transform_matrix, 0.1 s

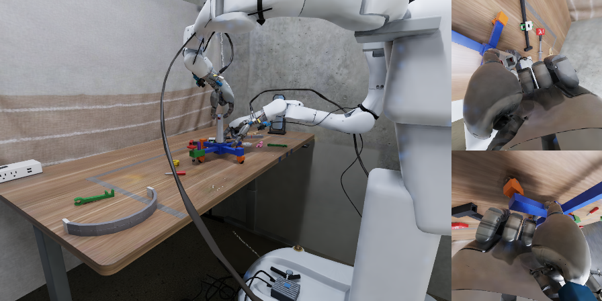R 547 -40 48, 10 44 -89, -98 21 0, 24, tips -48 -146 233, -46 -178 233, -20 -142 134, 1 -143 131, 21 -149 123. L 569 19 187, 56 -20 -80, -32 -95 1, 46, tips -70 138 220, -69 195 221, -32 149 122, -11 151 120, 9 157 112. Camera -16 916 329, 50 -82 -27, -85 -52 0
right matrix: -0.184 -0.978 0.097 0.547 -0.873 0.208 0.441 -0.040 -0.452 -0.004 -0.892 0.048; gripper: 0.024; thumb: -0.048 -0.146 0.233; index: -0.046 -0.178 0.233; middle: -0.020 -0.142 0.134; ring: 0.001 -0.143 0.131; little: 0.021 -0.149 0.123
left matrix: 0.760 -0.324 0.563 0.569 -0.257 -0.946 -0.198 0.019 0.596 0.006 -0.803 0.187; gripper: 0.046; thumb: -0.070 0.138 0.220; index: -0.069 0.195 0.221; middle: -0.032 0.149 0.122; ring: -0.011 0.151 0.120; little: 0.009 0.157 0.112

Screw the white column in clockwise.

right gripper: 0.000; thumb: -0.048 -0.145 0.233; index: -0.046 -0.177 0.233
left matrix: 0.792 -0.162 0.589 0.569 -0.126 -0.987 -0.103 0.021 0.598 0.007 -0.802 0.187; gripper: 0.048; thumb: -0.069 0.138 0.220
